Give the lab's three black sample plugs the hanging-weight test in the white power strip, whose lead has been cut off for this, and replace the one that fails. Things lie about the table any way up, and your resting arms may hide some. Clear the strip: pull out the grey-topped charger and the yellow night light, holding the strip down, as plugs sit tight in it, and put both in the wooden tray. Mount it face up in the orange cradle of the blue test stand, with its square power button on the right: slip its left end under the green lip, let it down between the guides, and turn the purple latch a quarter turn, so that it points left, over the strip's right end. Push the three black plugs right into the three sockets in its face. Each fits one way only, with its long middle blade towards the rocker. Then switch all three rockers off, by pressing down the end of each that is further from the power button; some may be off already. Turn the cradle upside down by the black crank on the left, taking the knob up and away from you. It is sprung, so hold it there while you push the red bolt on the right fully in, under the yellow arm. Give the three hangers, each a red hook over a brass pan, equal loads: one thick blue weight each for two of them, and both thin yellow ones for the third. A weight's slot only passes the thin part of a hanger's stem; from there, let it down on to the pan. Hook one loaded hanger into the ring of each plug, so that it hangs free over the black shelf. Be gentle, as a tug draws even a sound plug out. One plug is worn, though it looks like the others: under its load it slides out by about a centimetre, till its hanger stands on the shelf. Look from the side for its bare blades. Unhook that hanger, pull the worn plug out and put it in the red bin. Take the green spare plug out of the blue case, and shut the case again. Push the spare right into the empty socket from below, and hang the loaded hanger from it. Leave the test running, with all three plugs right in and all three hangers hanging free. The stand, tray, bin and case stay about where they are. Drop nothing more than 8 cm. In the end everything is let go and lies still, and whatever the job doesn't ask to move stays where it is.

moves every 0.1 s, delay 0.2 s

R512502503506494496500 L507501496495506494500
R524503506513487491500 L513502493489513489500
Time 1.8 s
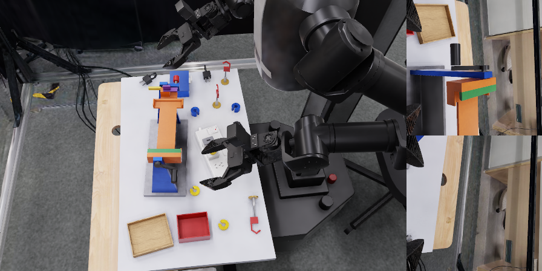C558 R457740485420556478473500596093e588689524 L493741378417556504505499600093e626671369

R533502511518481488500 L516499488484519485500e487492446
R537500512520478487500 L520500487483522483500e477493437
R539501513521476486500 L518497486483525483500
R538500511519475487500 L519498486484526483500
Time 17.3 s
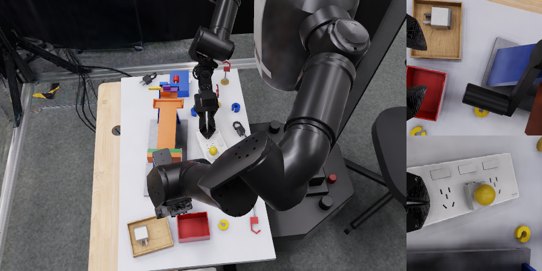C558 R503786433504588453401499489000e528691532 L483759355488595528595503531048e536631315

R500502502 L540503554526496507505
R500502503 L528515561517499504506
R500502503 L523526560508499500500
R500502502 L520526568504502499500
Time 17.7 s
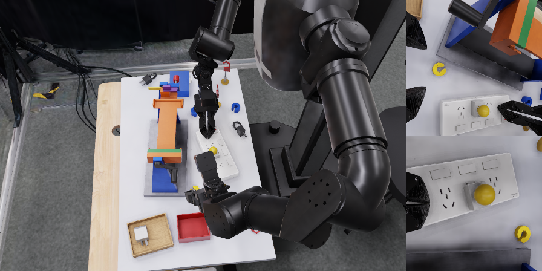C558 R503786433504588453401499489000e528691532 L497758372477580555593502536051e556637309

R500502503 L519525570503502499500
R500502503 L517521568502502499500
R500502502 L516520562
R500502503 L512514548
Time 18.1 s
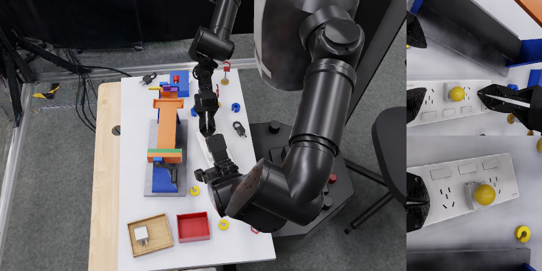C558 R503786433504588453401499489000e528691532 L504769400476577559593501537054e533645317

R500502503 L509510536
R500502503 L504506517
R500502502 L501502507
R500502502
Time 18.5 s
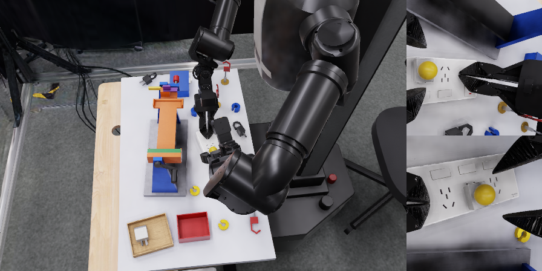C558 R503786433504588453401499489000e528691532 L507773414477577560593500536054e525653324

R500502503
R500502503
R500502503
R500502503
R500502503
R500502502
R500502502 L500509502
R500502503 L499518503
R500502503 L499521504
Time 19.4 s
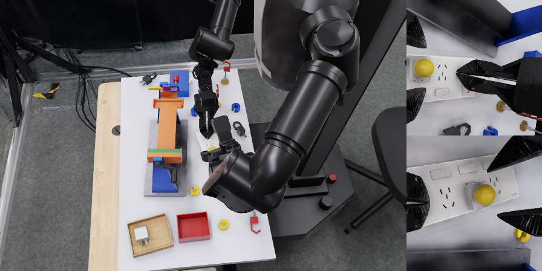C558 R503786433504588453401499489000e528691532 L507774415477576560593500536054e524654325

R500502503 L499519504
R500502503 L499518505
R500502502 L500518504
R500502502 L500511503500500500474
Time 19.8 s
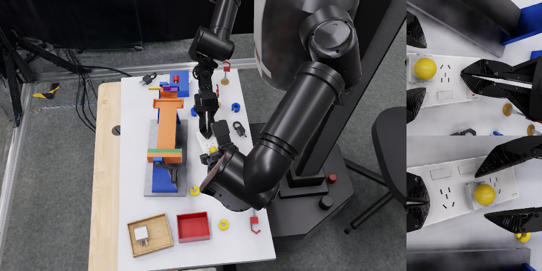C558 R503786433504588453401499489000e528691532 L507782416477577560593500536054e522660329

R500502503 L501503501500500500474
R500502503 L500499501500500500479
R500502503 L500499500500500500489
R500502503 L500499500501500500489
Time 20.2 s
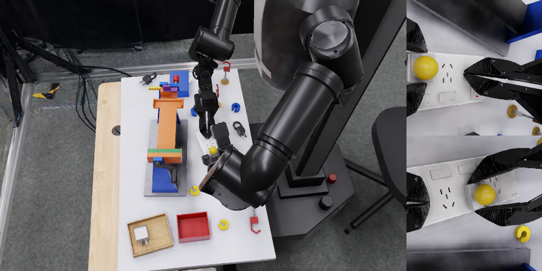C558 R503786433504588453401499489000e528691532 L507786417477577560593500536040e522663331

R500502503 L500499500501500500489
R500502503 L500494500
R500502503 L500489500
R500502503 L500485501
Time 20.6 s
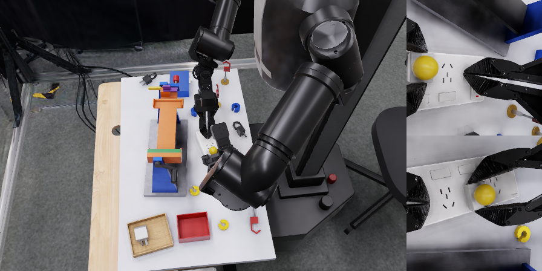C558 R503786433504588453401499489000e528691532 L507785417477576560593500536040e522662331

R500502503 L499484501
R500502503 L499477501
R500502503 L499471501
R500502503 L499480500
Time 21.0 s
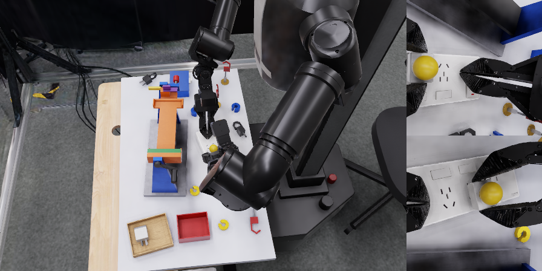C558 R503786433505588453401499489000e528691532 L507780417477577560593500536040e522659329

R500502502 L500492500
R500502502
R500502503
R500502503
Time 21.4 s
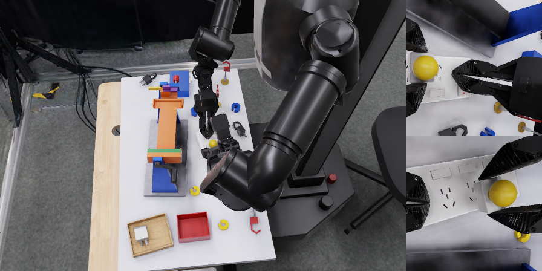C558 R503786433505588453401499489000e528691532 L506774417477576561593500536040e523655326

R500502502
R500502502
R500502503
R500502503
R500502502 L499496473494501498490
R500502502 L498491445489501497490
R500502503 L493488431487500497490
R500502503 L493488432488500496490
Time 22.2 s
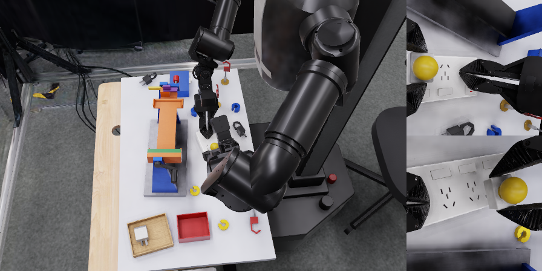C558 R503786433505588453401499489000e528691532 L507774410479580557594500534040e525651324

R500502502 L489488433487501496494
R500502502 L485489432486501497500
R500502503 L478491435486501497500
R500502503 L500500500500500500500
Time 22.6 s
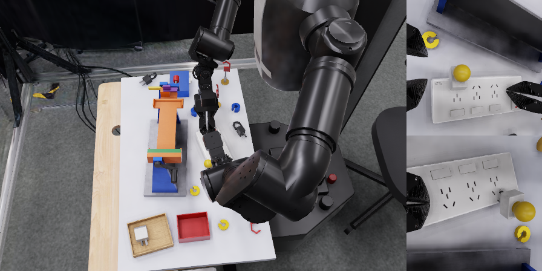C558 R503786433505588453401499489000e528691532 L504769379487591539595500532029e534637315

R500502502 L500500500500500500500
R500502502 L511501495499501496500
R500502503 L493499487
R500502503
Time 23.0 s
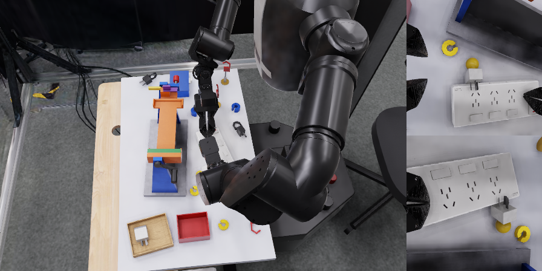C558 R503786433505588453401499489000e528691532 L503768373489593535595500532029e536634314

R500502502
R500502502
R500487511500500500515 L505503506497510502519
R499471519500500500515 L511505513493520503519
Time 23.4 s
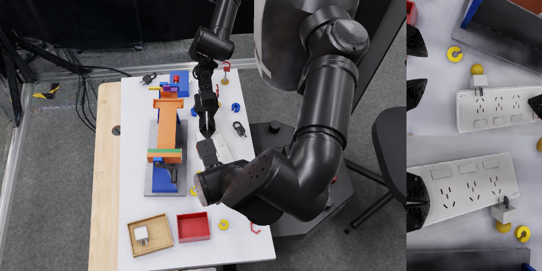C558 R503786433505588453401499489000e528690533 L503768373488593535595500532029e535634314

R497460519500500500528 L516506523491530504515
R496457515499500500520 L517507526491535504506
R496472507498499501513 L514508527491536504500
R496488501499499501505 L510508525490536504500
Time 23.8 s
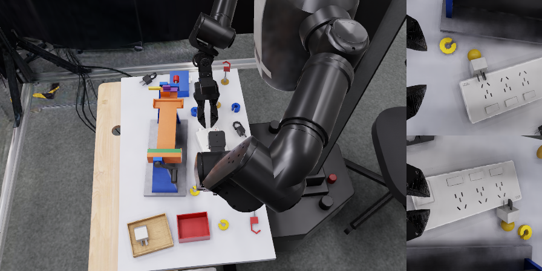C558 R503777441505589455401501490020e528686540 L506770378492596528600507502046e525633320

R499496497 L505508526491537503500
R499497496 L501507527491537502500
R500497496 L494508524491537502500
R500497496 L489508524492537502500
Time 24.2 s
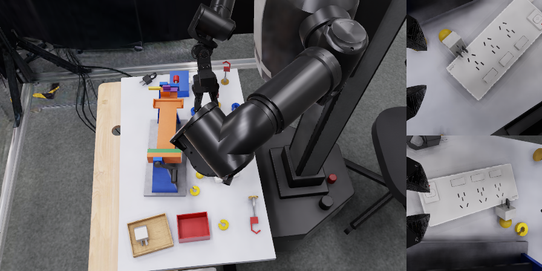C558 R503772443505589454401500490029e528683543 L509774387499599517587509451047e506634337

R499497496 L485508520492534501500
R499497496 L484507517492531500500
R499497497 L483505512494524501500e493503523
R499497497 L486504509496517501500e499506507
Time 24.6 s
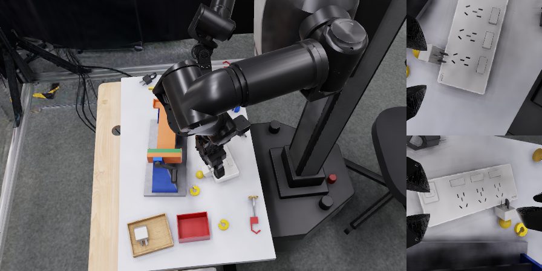C558 R503772442505589454401500489029e528683543 L505777397504600503548501412047e494634358

R499497497 L495503505499507500500
R499497497 L497501504
R499497497
R499497497
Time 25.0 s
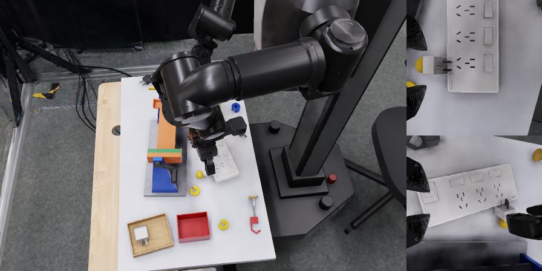C558 R503772442505589454401500489029e528683543 L501778398503600499535498406047e492635363

R500498498
R500499498
hold
hold
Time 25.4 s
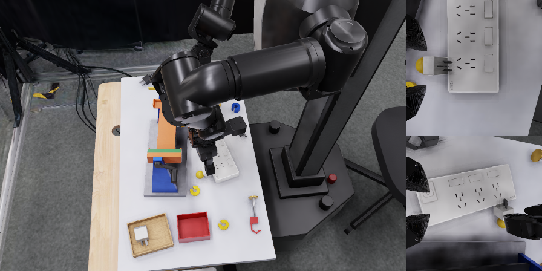C558 R503772442505589454401500489029e528683543 L501778399503600499535499406047e492636363

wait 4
L501511502502500499500
L501523503503501497500
L501527501502501498500e507529489
L500526499e509530487
L503516499501498499471
L502505500500499499471
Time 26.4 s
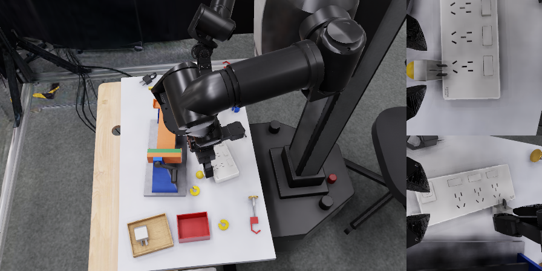C558 R503772442505589454401500489029e528683543 L501786400505600502532501405047e493642362

L498500499500499500477
L499500499500499500489
L499500499500500500489
L500500499500500500489
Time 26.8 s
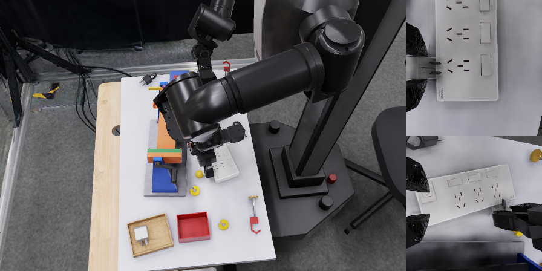C558 R503772442505589454401500489029e528683543 L502789400506600503533501406030e495645360

L499489499
L499477498
L498471497
L499471497e504480481
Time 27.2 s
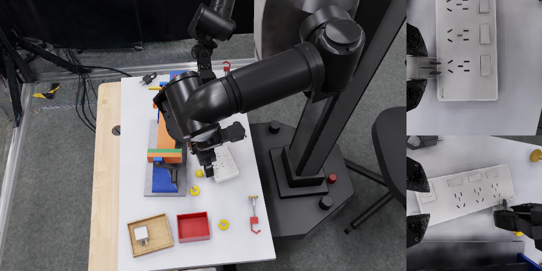C558 R503772442505589454401500489029e528683543 L502785400506600503533501406030e495643359

L499482498e504489485
L499493500
hold
hold
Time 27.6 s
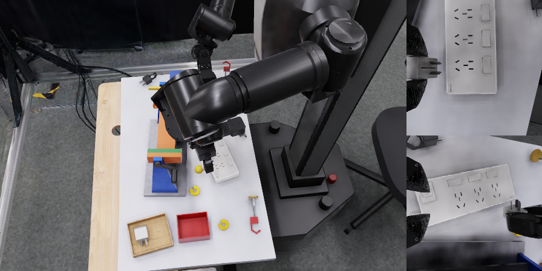C558 R503772442505589454401500489029e528683543 L501778399505600503533501406030e496637354

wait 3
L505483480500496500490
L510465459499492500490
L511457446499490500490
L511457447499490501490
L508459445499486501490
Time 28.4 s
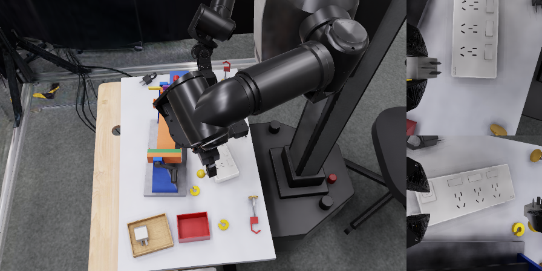C558 R503772442505589454401500489029e528683543 L504767387505600503541501409030e502626344

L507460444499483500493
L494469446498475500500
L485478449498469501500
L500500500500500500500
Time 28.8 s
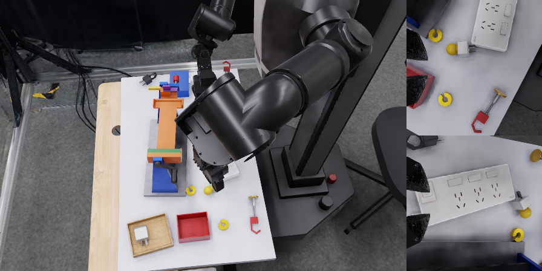C558 R503772442505589454401500489029e528683543 L507753368505600503558499419019e514612330

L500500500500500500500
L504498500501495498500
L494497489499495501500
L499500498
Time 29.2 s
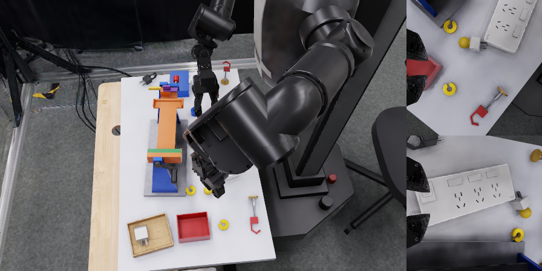C558 R503772442505589454401500489029e528683543 L506750363505600503569499428018e521609325

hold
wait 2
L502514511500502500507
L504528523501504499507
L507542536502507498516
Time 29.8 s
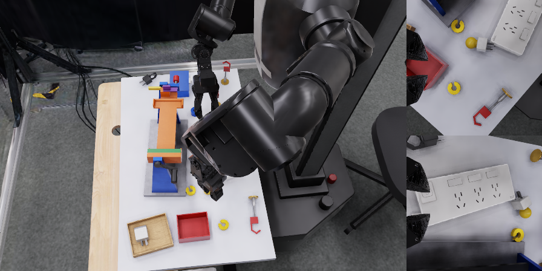C558 R503772442505589454401500489029e528683543 L504751362504600502571499429019e521610325

L506548541502508499513
L507547541502508499517
L507543538501507498512
L504533529501505499512
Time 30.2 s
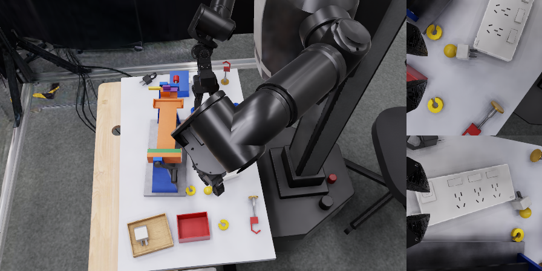C558 R503772442505589454401500489029e528683543 L507769376506600504563499423036e509626333

L503525523501504499507
L501513511
L500505505
hold
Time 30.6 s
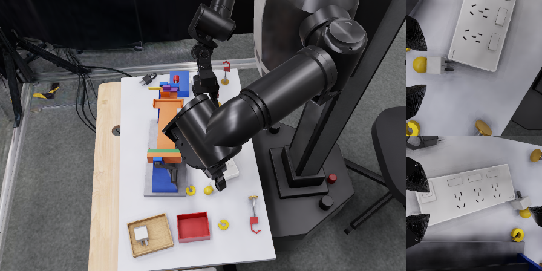C558 R503772442505589454401500489029e528683543 L508778385507600504559499419046e503637341

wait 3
L500509500
L501518501
L502522501
L502521502
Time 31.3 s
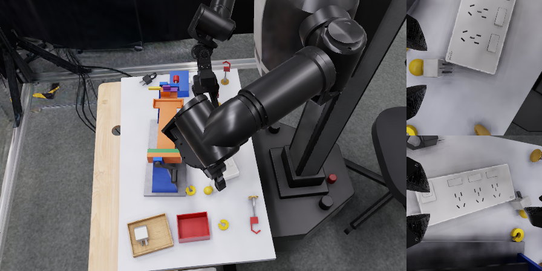C558 R503772442505589454401500489029e528683543 L508782385507600504559499419047e503641342

L501520501
L501519502
L500512501501501500463
L500504501501501500463
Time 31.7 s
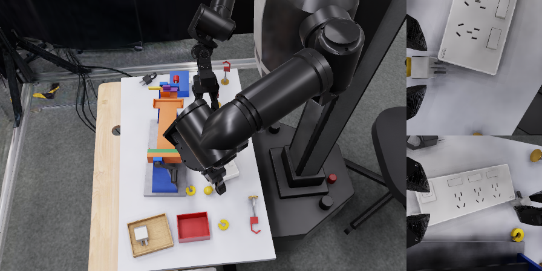C558 R503772442505589454401500489029e528683543 L508789385507600504559499419047e502647345

L499500500500500500471
L500500499500500500481
L500500500500500500481
L500500500500500500481
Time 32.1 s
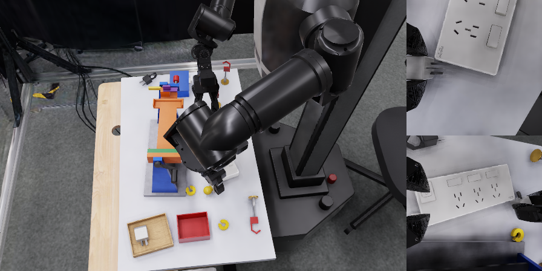C558 R503772442505589454401500489029e528683543 L508791386508600505558499419030e503648345

L500489498
L500478497
L500471495
L500471495
L501482497
L500493499
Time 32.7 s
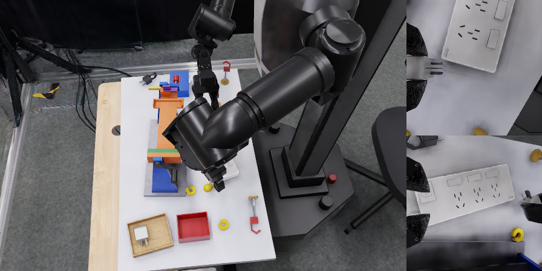C558 R503772442505589454401500489029e528683543 L508783385508600505558499419030e503642343

L501499499
hold
hold
hold
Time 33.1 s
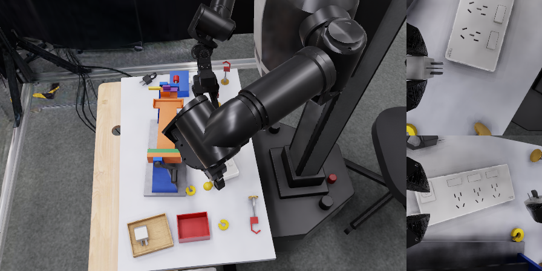C558 R503772442505589454401500489029e528683543 L508780385507600505558499419030e504638340

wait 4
L499493476502491500490
L497486451503482500490
L490483435502476500490
L486483438503476500490
L473486441504473500490
L465488443504471500490
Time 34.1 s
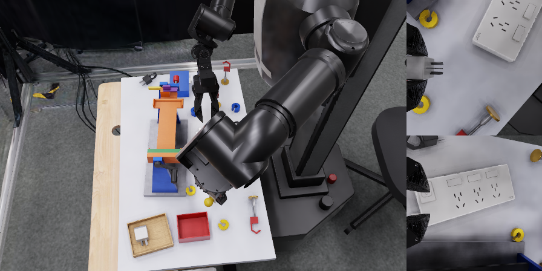C558 R503772442505589454401500489029e528683543 L506774365507599512578502438030e516632326

L448494457503471500490
L439499472504473499490
L432504490504477499490
L432508497503479499490
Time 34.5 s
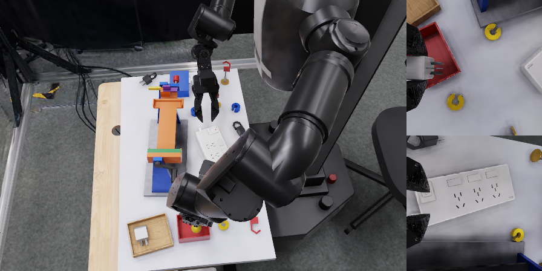C558 R503772442505589454401500489029e528683543 L493771349504598519595502470030e525630319

L440516504503483499490
L448523503503485499490
L472533502501492500490
L489539501
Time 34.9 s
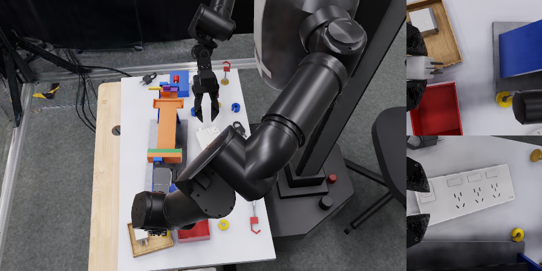C558 R503772442505589454401500489029e528683543 L469775348500597525600500499030e517640326

L501533501
L500523500
L497510501500499500514
L498504502501499500509
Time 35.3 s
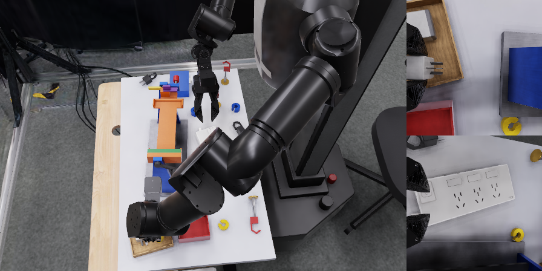C558 R503772442505589454401500489029e528683543 L464788348499597525600501503030e513653334

L498500501501500500507
hold
hold
L499501502
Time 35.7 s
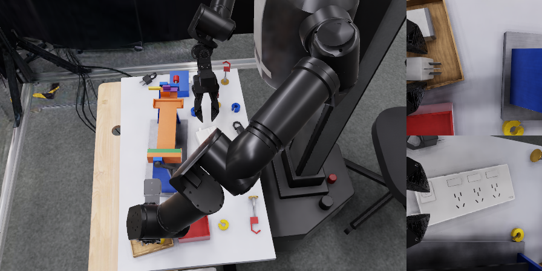C558 R503772442505589454401500489029e528683543 L464789348499597526600500503037e513656335

L499501502
hold
hold
hold
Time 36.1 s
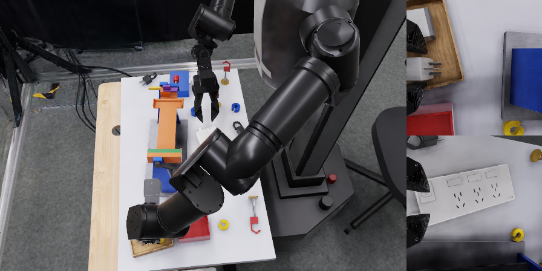C558 R503772442505589454401500489029e528684542 L464789348499597526600500503037e513655335

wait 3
R506506484494495499523 L500485500
R512512468487490497523 L500470500
R517519462485487496540 L498460499
R516522461485486496533 L499460499
R513519468489488497537 L500476500
